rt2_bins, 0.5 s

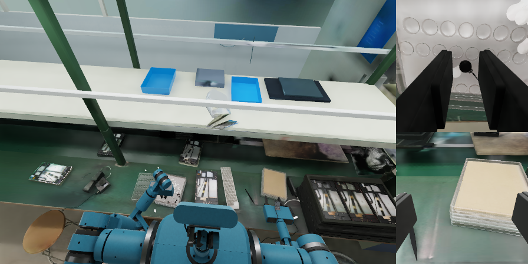R 387 -429 140, 94 -2 -34, -2 -100 2, 72. L 375 260 56, -1 0 -100, -4 -100 0, 19. Camera -111 16 1252, 67 4 -74, 8 -100 2

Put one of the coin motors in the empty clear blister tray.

0 128 128 128 128 128 128 0 128 128 127 128 127 127 250
